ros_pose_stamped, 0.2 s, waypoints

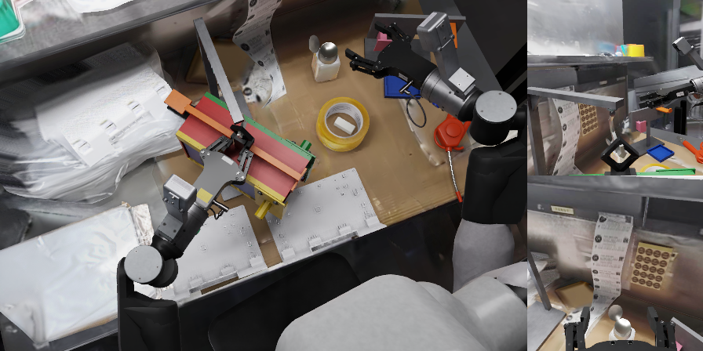R 465 -323 252, 92 25 -29, 26 -97 -2, 70. L 417 -41 233, 46 -89 -4, -89 -46 -1, 22. Camera 135 75 1077, 24 -13 -96, -49 -87 0
right_pose: {position: {x: 0.4647, y: -0.3229, z: 0.2521}, orientation: {x: -0.796, y: -0.100, z: -0.591, w: 0.085}}
right_gripper: {position: 0.0704}
left_pose: {position: {x: 0.4169, y: -0.0410, z: 0.2326}, orientation: {x: 0.613, y: -0.378, z: 0.596, w: 0.356}}
left_gripper: {position: 0.0219}

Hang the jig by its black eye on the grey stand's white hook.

left_pose: {position: {x: 0.4235, y: -0.0370, z: 0.2267}, orientation: {x: 0.586, y: -0.428, z: 0.564, w: 0.394}}
left_gripper: {position: 0.0000}
